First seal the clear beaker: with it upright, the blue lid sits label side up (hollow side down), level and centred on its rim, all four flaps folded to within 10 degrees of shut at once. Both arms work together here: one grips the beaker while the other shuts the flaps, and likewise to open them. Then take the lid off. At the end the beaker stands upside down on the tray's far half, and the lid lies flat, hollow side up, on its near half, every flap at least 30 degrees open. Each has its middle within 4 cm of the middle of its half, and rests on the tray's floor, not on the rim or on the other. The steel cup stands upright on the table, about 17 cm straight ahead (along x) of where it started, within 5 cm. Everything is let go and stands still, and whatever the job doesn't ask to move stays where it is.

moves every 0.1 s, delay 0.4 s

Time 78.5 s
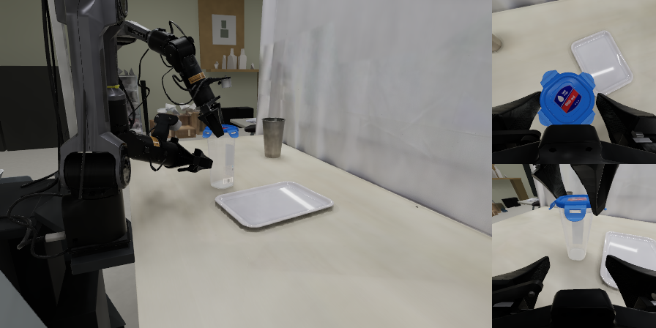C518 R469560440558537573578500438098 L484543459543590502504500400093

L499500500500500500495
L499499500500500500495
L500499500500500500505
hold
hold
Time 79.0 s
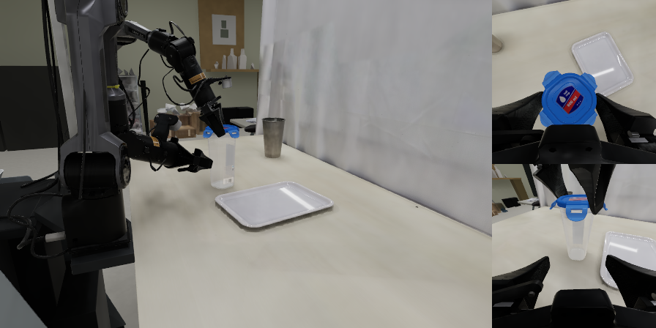C518 R469560440558537573578500438098 L484543460543590502504500400088

L499488500
L498477500499500500500
L497469499495498501500
L495463498490497501500
L492463497485495502500
L490466496481494503500
L488467495478493504500
L488467494477492504500
L487467493477492504500
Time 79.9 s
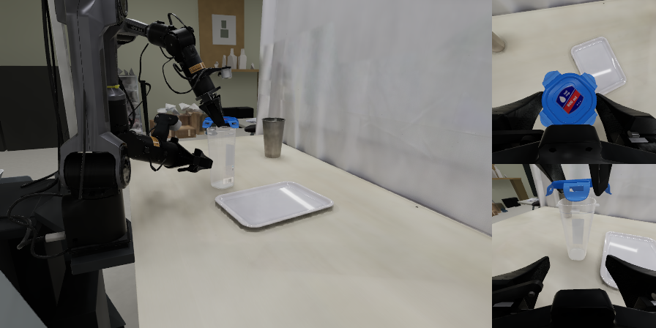C518 R469560440558537573578500438098 L484535460543590498507495400088

L487468493477493504500
L487468493477493504500
L486469493476493504500
L486470493476493504500
L486469493476493504500
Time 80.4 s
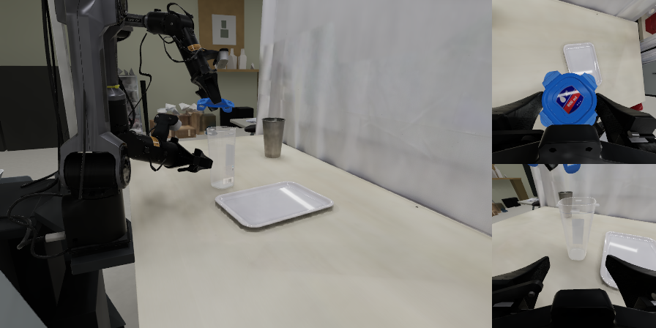C518 R469560440558537573578500438098 L480524458540589477520467408088

L488468492476493503500
L489467492476493503500
L489466493476493503500
L490465493476493503500
R503486505501500504500 L492467494478493502500
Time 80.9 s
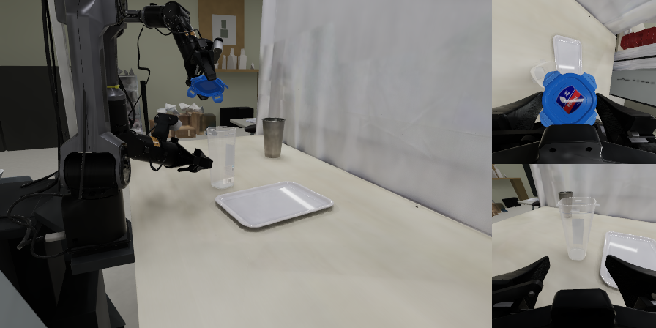C518 R469560440558537573578500438098 L476513457540580456534442426088

R506472509502500508500 L493470494480494502500
R507463512503500511500 L494472495482494501500
R504475509501500508500 L496479496487496501500
R504475508500498507500 L497479497487497500500
R505470510500497507500 L496478497486496501500
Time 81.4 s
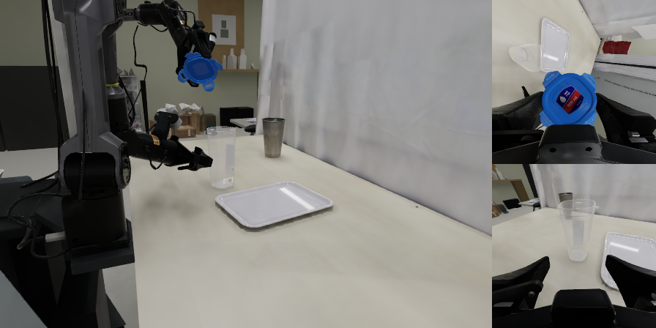C518 R470557441557537573578503438098 L472502455541567438545426450088

R506461513502496509500 L495475497485496501500
R503471510501496507500 L496478497488497500500
R502470507502494507500 L496478498487497500500
R502466505503493507500 L496477498486496501500
R503457506505492508500 L495474499484495501500
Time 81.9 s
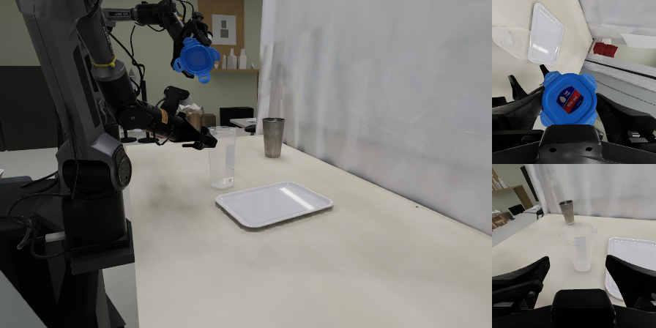C518 R472544445552540575577515438098 L471496455544557430550420467088

R501468505503493506500 L496478498488496500500
R497467500504492506500 L496477499487497500500
R495464495506491507500 L496476499486496501500
R493456493508490508500 L495474499483496501500
R488454491510489508500 L494472499482496501500
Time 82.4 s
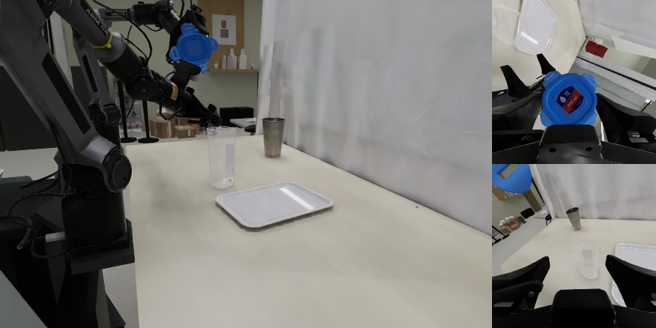C518 R474531448543542580578527444098 L469489454547546424554417483088

R484455489511488507500 L495472500482496501500
R480456487511488506500 L495471501483496501500
R484468491508491503500 L496478501488497500500
R481468490508491503500 L495478501487497501500
R479466488508490503500 L495478502486497501500
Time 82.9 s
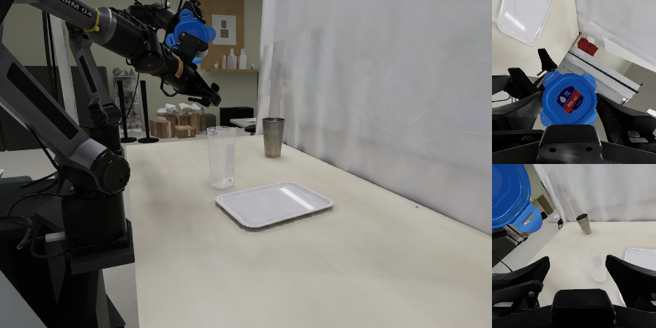C518 R473516446531538587579540454098 L468482454550533420557418502088

R475460486510489503500 L495475502484496501500
R477469490508490502500 L496478502487497500500
R477468491508490502500 L495478502487497501500
R478464491509490502500 L494477503486497501500
R475457489511488502500 L493475503484497502500
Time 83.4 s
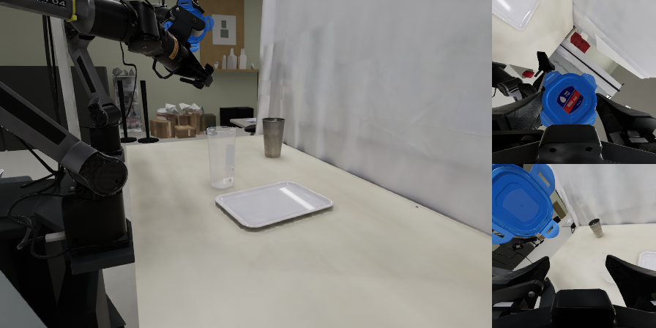C518 R468503441520528594580550467098 L467476455554521418559421519088

R478467492508490501500 L495479503487498501500
R484465497509490501500 L497485501492499500500
R490460501510491502500 L498490501496499499500
R493457502510492502500 L498492500497500499500
R499462508509493503500 L497492500
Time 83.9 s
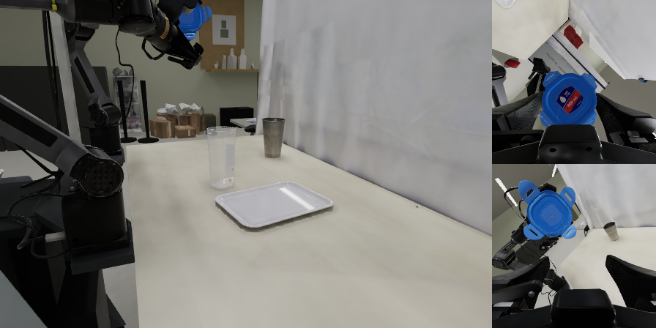C518 R461491438509518598580557483098 L465469456558509419560428535088

R506470513507494504500 L497492499
R510475515506496504500 L497494499
R508480513505496503500 L498496500
R506485513504498502500 L499497500
R504488512503498501500
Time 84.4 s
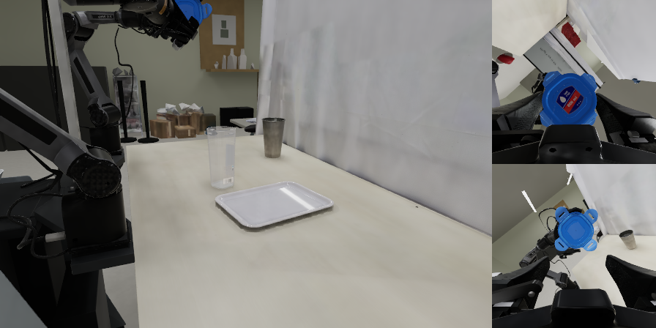C518 R459476439500505600580560496098 L465468457559505419560430539088

R503491512
R503492510
R502493509
R502493509502500499500
R502493509
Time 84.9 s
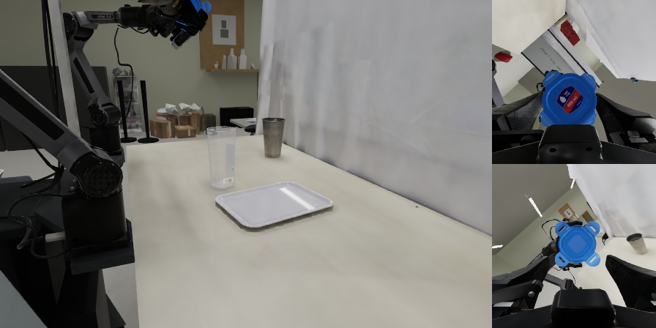C518 R463471444497501600577564502098 L465467457559504419559430540088

R502494508
R501494505
R499494502
R499495501
R499496501
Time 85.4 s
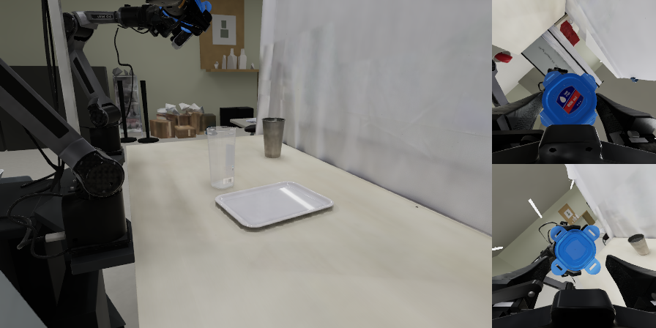C518 R464470448498501600576565501098 L465467457559504419559430540088

R499496501
R498496500
R498498500
hold
hold
hold
